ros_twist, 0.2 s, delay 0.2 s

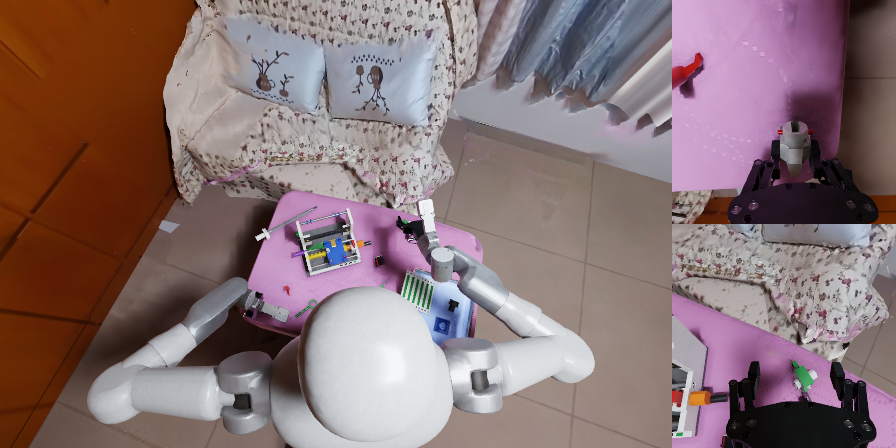R 466 -235 226, 82 9 -57, 12 -99 2, 69. L 240 321 34, 1 -1 -100, -91 41 -1, 28. Camera 46 33 1262, 37 -1 -93, -7 -100 -2

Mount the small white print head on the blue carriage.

right_twist: {linear: {x: 0.000, y: 0.000, z: 0.000}, angular: {x: 0.00, y: 0.00, z: 0.00}}
right_gripper: {position: 0.069}
left_twist: {linear: {x: 0.006, y: -0.004, z: 0.001}, angular: {x: -0.01, y: -0.01, z: -0.01}}
left_gripper: {position: 0.000}
